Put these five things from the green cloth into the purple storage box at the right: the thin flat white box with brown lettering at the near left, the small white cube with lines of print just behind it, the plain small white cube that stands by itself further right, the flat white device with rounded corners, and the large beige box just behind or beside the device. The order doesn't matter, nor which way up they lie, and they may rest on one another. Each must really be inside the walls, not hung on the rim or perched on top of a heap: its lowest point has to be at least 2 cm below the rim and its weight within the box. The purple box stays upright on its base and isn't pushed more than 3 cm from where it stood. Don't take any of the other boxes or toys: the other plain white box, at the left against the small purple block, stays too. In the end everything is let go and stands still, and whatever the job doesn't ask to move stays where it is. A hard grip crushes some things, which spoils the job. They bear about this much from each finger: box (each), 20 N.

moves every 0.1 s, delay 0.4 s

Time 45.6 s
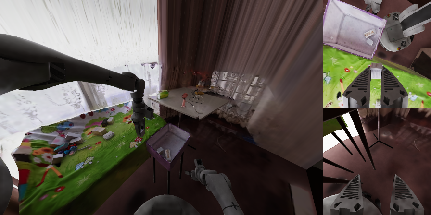C529 R563712348499586550600501499119e552605231 L468615365495600495457493410039e424490310 E500530

hold
hold
hold
hold
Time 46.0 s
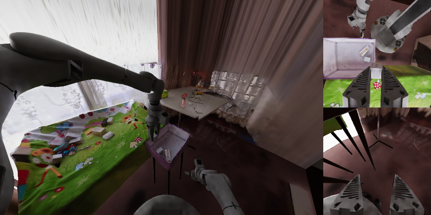C529 R563712348499586550600501499119e552605231 L486614354493600493436490424039e433489312 E500530

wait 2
L501507506501501500500e502505503
L504525522503503500500e510518510
L509548539506506500500e519535518
L511569546507509500500e526550522
L513583541507511501500e530561520
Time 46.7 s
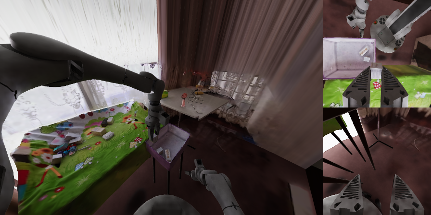C529 R563712348499586550600501499119e552605231 L486614354493600493436490424039e433489312 E500530

L513587531506513502500e531565515
L513583517504513502500e530562509
L511569506502510501500e524550503
L507545499501507501500e515532500
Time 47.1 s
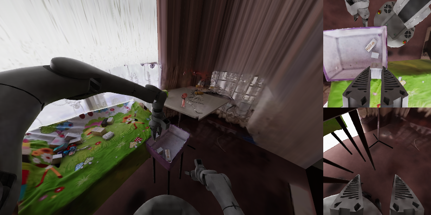C529 R563712348499586550600501499119e552605231 L489630369492600503430497429039e440501318 E500530

L503520497e506514500
L501505499
hold
hold
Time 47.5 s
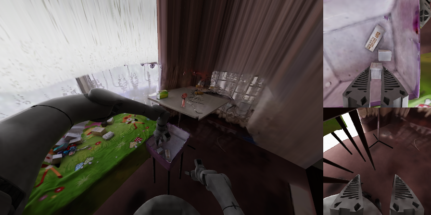C529 R563712348499586550600501499119e552605231 L494662380491599513418500443039e451524322 E500530

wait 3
L500501501500500499540
L500502501500500500540
L498501500500499500531
L499501499500500500512
